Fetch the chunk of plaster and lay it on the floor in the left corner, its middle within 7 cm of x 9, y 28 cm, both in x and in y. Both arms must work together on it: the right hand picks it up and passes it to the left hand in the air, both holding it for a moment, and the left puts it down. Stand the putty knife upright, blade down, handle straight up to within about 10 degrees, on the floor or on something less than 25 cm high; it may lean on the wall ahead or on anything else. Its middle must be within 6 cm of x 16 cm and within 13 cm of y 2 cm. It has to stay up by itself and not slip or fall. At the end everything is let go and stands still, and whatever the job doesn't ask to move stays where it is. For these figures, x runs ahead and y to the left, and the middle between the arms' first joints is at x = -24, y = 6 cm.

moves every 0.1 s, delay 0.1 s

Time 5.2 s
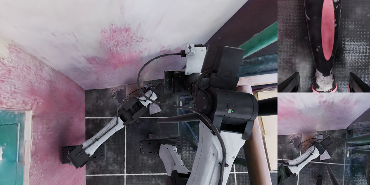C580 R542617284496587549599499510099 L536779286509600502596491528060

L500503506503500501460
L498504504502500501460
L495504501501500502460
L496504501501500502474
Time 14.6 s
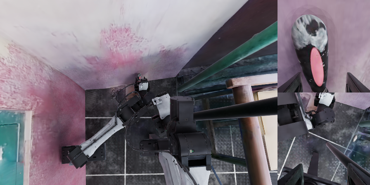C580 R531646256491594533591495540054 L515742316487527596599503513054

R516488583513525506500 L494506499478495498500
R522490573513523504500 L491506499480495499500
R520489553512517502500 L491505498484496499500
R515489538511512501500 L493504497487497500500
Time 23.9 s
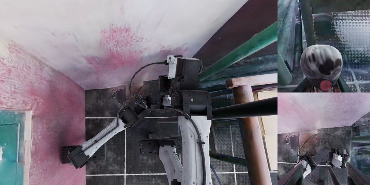C580 R537644287498588547600498509054 L569742272596526493493500400026

L450500511500502503490
L450499510500503503490
L450499510500503503490
L450498510500504502490
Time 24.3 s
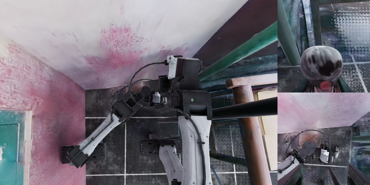C580 R537644287498588547600498509054 L553742277596528493492500400026

L451498509500504502490
L453497507499505502490
L459497504499505502490
L465497501498505502490
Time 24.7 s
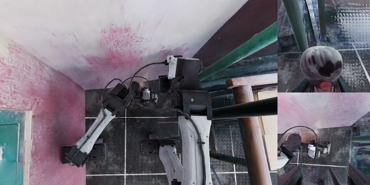C580 R537644287498588547600498509054 L538742282595529493493501400026

L476497497498505501490
L483498494497505501490
L491498493497504501490
L494498492496504501490
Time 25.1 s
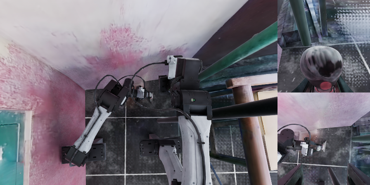C580 R537644287498588547600498509054 L531742284595530492491503400026

L496497493496503501490
L496497494496502501490
L496497495496502501490
L496497495495502501490
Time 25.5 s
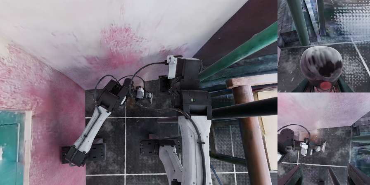C580 R537644287498588547600498509054 L530742283595530491489503401026

L497497497496501501490
L498499498
L499500498
L499502498
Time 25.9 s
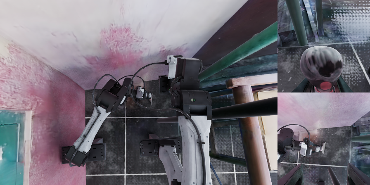C580 R537644287498588547600498509054 L529741283595530489488500401026

L500501499
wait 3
L500498500
L501495500
L501487500
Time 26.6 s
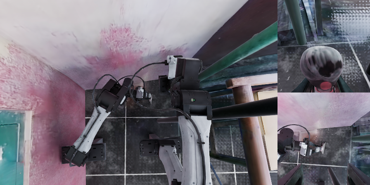C580 R537644287498588547600498509054 L529741282594531488488499401026

L503479502
L502470505500496501490
L500466508500493502490
L493473511498484505490
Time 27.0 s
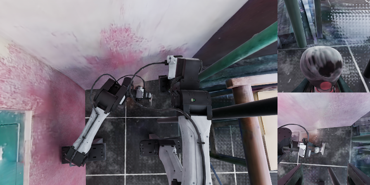C580 R537644287498588547600498509054 L529734282594531489489498401026

L488482516497477508490
L482493521495469510490
L478499526495464511490
L475501531496459511490
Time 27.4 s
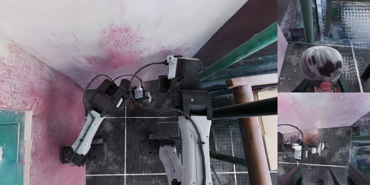C580 R537644287498588547600498509054 L525728282592539504508492401026

L473500534497456511490
L471499536498454510490
L471498536500453509490
L470498535501452508490
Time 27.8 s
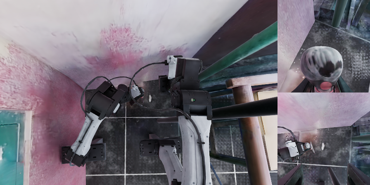C580 R537644287498589547600498509054 L516731288577554533545489412026

L467499534501451508490
L464498534502450507490
L461497533503449506490
L458500530503449506490
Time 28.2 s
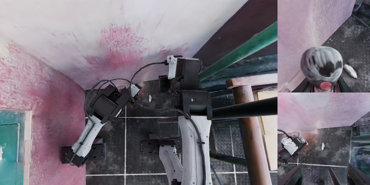C580 R537644287498589546600498509054 L508733294552562559578494437026

L455503526502448507490
L455504525503449506490
L455503523504450506490
L458503518505455505490
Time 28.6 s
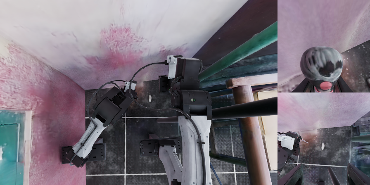C580 R537644287498589546600498509054 L499734301519565574597500475026

L461505512505460505490
L467506506505469505490
L472507501504476505490
L477508497503484505490
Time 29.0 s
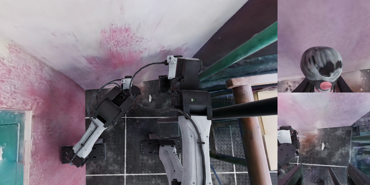C580 R537644287498589546600498509054 L492734307494563578600501507026

L482509495502489506490
L485508495502492506490
L487508495502493506490
L488507496502493505490
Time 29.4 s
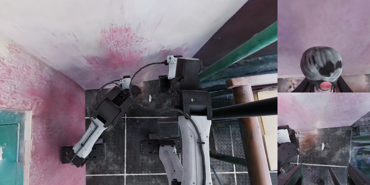C580 R537644287498589546600498509054 L490734307489562577599501513026

L489507496502494505490
L490506496502495505490
L492504497502496504490
L494501499502497503490
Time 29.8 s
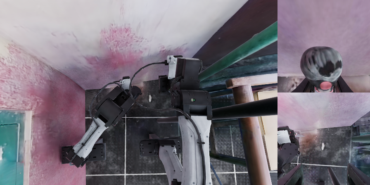C580 R537644287498589546600498509054 L488736306484561577599504517026

L497499501
L499498502
hold
hold
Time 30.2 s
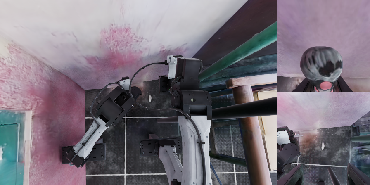C580 R537644287498589546600498509054 L487736306481560578598506519026

hold
L501502503
L500503506502501500490
L498507513504501500490
L496510518505501501490
L497509518505501501490
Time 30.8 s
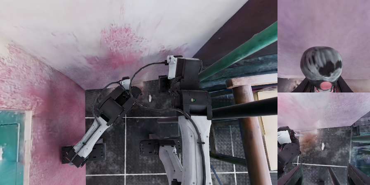C580 R537644287498589546600498509054 L488738307482559579598505519026

L495505517504500501490
L496500512
L498497508
L497497505
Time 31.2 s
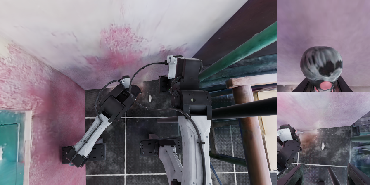C580 R537644287498589546600498509054 L487741311482556581598505519026

L497498504
L497498503
L496498503
L497499503
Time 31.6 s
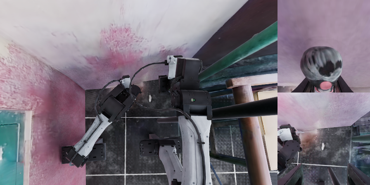C580 R537644287498589546600498509054 L487741311482556581598505519026

L497499502
hold
hold
hold
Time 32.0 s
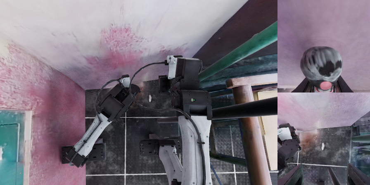C580 R537644287498589546600498509054 L487740312481555581598505519026

hold
R500504500 L500501499499500500508
R499508500
R499520500500502499500 L500501498499500500522
R498528501501503499500 L500501498499500500521
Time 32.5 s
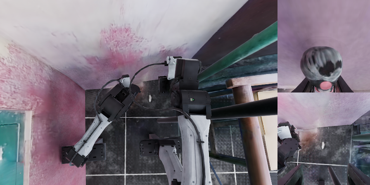C580 R537646286498589545600498509054 L487740312481555581598505519030

R497540503502506499500 L500501497499500500513
R495546505504507498500 L501501496
R495551508506508498507 L502498491
R496552511508509498507 L503494486
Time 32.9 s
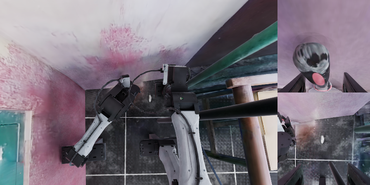C580 R536666282502592538600496504056 L486740312481555581598506519047

R497553514509509498506 L505485474499502499500
R496555516509510498500 L512473466499504498500
R495555517509510498500 L515466464495514495500
R495555518510510498500 L516464468490523492500
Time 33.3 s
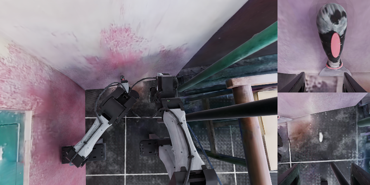C580 R535685280507593536600494498062 L484740301481559578598511515047

R495554519512510498506 L511474473485531490500
R495554519513510498506 L509484477482537490500
R495553520514510499506 L510491480482542489500
R495552522515510499500 L513494478483546488500
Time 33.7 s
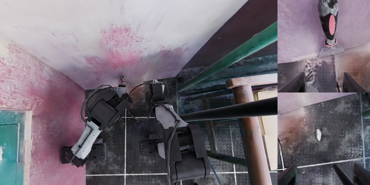C580 R534708277513593534599490491068 L481733290503573569599505491047

R494551524516510500505 L516493476485549486500
R493551524517510500500 L517492473486551484500
R492551524519509501500 L515492468488553483500
R492552524520509501500 L513493462488554482500
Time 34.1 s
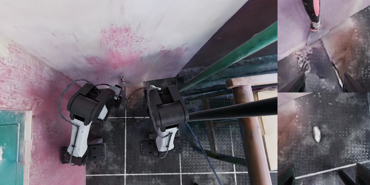C580 R533731275518592534598487484073 L478733285532581549589491456047

R491551527522509502500 L511493458489554480500
R491551527523509502500 L510491456490554477500
R492546524523508503500 L508489452492552475500
R493543520521507503500 L506489445491550473500
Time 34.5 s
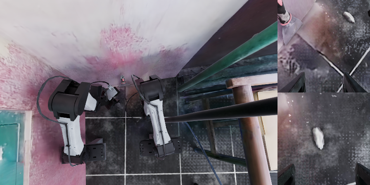C580 R531753275521588542596488476073 L475734280559578521560475424047

R495532516519506502500 L506491439490544474500
R495526514517505502500 L506490437488537476500
R496515513514504502500 L508486444488527479500
R498509510511504501500 L509482456490519481500
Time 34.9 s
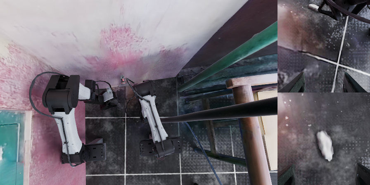C580 R530768277521583552596494472073 L473736271572568491520467408047

R500501508508503500500 L510481469491511485500
R499498507505502500500 L509482478492505488500
R500498504504502500500 L509483484492502490500
R500498503503501500500 L508485487492500491500
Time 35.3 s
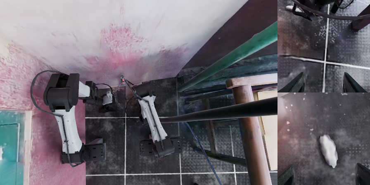C580 R530769278521580556595496470073 L473735265575563479505464407047

R500498503503501499500 L508486489492499492500
R501499502 L508487489492498492500
L507488490492498493500
L505491492494498495500
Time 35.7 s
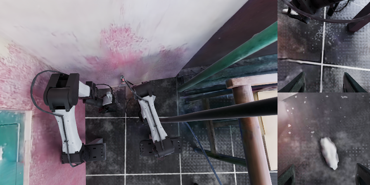C580 R529769279522579558595497469073 L474733264577560477503462408047

L503494494496499497500
L502496497497499498500
L501498498
L500500499
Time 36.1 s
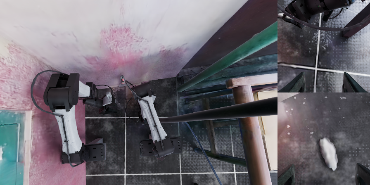C580 R530769279522578558595496469073 L475731262580555476502457410047

hold
L499502501
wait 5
R500505500
R500510501499499500500
R501520503499498500500
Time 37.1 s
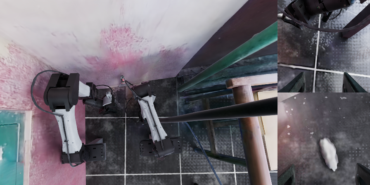C580 R530770280522578559595497469073 L475731262580555476502457410047

R503527504499497500500
R503528503498497500500
R503525501498497500500
R501517501498498500500
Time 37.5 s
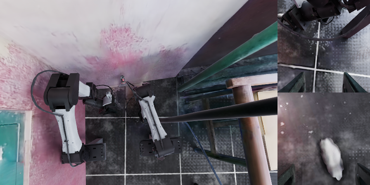C580 R530777281522577560595497469073 L475731262580555476502457410047

R500512501498498500500
R501507499497498500462
R501505498497498500462
R502504496497498500480
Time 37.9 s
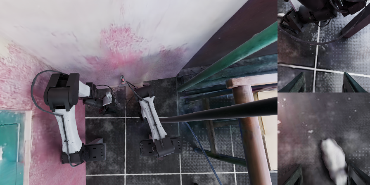C580 R530781282521577561595497470046 L475731262580555476502457410047

R502504496497499500500
R502504496497499500500
R502504496497499500500
R502504496497499500500
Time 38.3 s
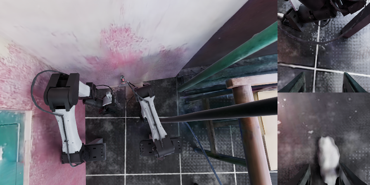C580 R530781283521577561596497471036 L475731262580555475502457410047

R501503496
R501503495
R500503495
R500503495
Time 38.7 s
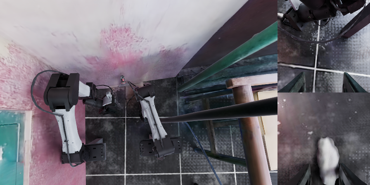C580 R530781283520577561596497471036 L475731262580555476502457410047

R500503496
R500502497
R500502497
R501502497
R501502497
R501502497
R501502497
R501502497
R501502497
R501502497
R501502497
R501502497499500500495
R501502497499500500495
R500502497499500500495
R500502497499500500495
R500502497499500500495
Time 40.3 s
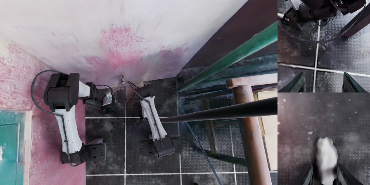C580 R530781283520577561596498471030 L475731262580555476502457410047

R501502497499500500495
R501502497499500500495
R501502497499500500495
R500502497499500500495
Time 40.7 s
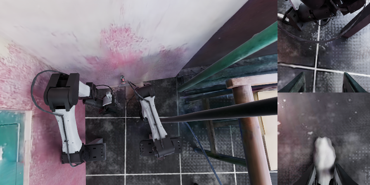C580 R530781283520577561596498471024 L475731262580555476502457410047

R500502497499500500495
R500502497499500500495
R500499498499500500508
R500497499
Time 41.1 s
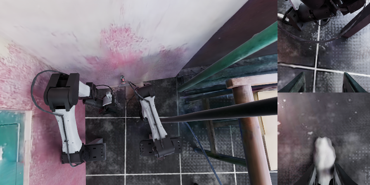C580 R530781283520577561596498471023 L475731262580555476502457410047

R499489501501500501500
R498482504503500501500
R493470508504497503500
R488458518507495504500
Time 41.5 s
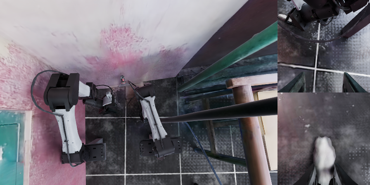C580 R531780279520580557596496472024 L475731262580555476502457410047

R479451526507487507500
R472448534508481510500
R467451530507473513500
R464456523505467514500
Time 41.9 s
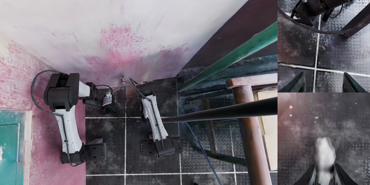C580 R528772277509585552599500483024 L475731262580555476502457410047

R461460515504462514500
R458462511503459515500
R457462508504456516500
R457463505505455517500
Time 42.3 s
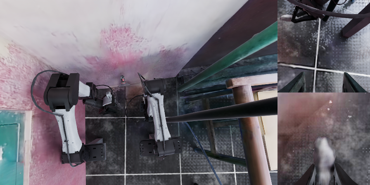C580 R520764275480588543598515515024 L475731262580555476502457410047

R459465500507455518500
R460466494507455519500
R461466489508455521500
R461466490510456522500
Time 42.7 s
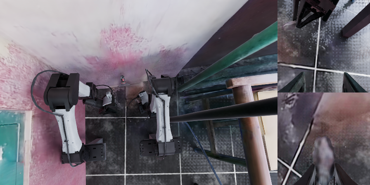C580 R511757271451583526580532550024 L475731262580555476502457410047

R461465491512457524500
R462464488512458525500
R464464485512459525500
R465464483512461525500
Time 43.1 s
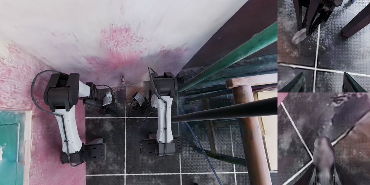C580 R502751267428569505547543577024 L475731262580555476502457410047

R468466483511466523500
R471468484510470521500
R478473490509479517500
R484477496508485514500
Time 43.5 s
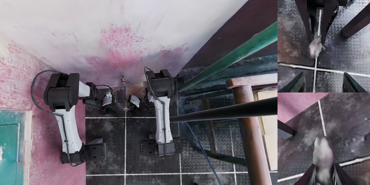C580 R494745261418555482511545588024 L475731262580555476502457410047

R489482502508491510500
R491486506507495507500
R492489508507497505500
R492490510507498504500
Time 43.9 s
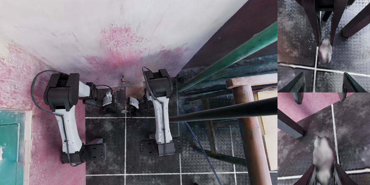C580 R492743258417549476500545589024 L475731262580555476502457410047

R493491511507498504500
R493491513507498504500
R494492512507499503500
R496494508504499502500
